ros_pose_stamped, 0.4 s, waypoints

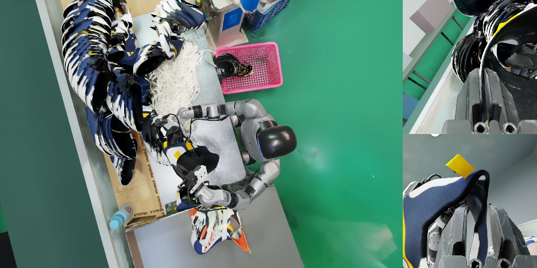R 394 -76 341, 30 65 70, 82 20 -53, 21. L 389 -5 395, 53 -84 -13, -74 -38 -56, 5. Camera 263 -59 1322, -1 -4 -100, -96 28 0
right_pose: {position: {x: 0.3940, y: -0.0758, z: 0.3410}, orientation: {x: -0.381, y: -0.057, z: -0.506, w: 0.771}}
right_gripper: {position: 0.0208}
left_pose: {position: {x: 0.3894, y: -0.0054, z: 0.3954}, orientation: {x: 0.521, y: -0.540, z: 0.647, w: 0.134}}
left_gripper: {position: 0.0046}

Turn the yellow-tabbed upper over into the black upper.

right_pose: {position: {x: 0.3921, y: -0.0832, z: 0.3323}, orientation: {x: -0.382, y: -0.051, z: -0.506, w: 0.772}}
right_gripper: {position: 0.0215}
left_pose: {position: {x: 0.3896, y: -0.0051, z: 0.3956}, orientation: {x: 0.520, y: -0.539, z: 0.648, w: 0.135}}
left_gripper: {position: 0.0000}
